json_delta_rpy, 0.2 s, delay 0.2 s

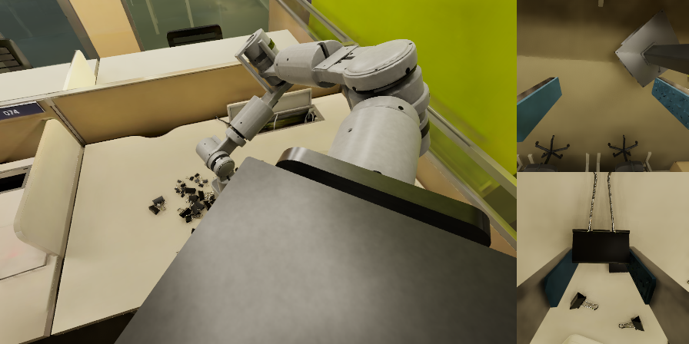R 292 -361 53, 0 1 -100, 91 -41 0, 49. L 414 411 400, -4 -5 -100, -66 -74 6, 94. Base. Head -63 52. Camera 28 -58 861, 29 -53 -80, -89 -46 -2

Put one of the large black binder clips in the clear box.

{"right": {"position": {"x": -2.2, "y": -4.0, "z": 8.6}, "grip": 0.41}}
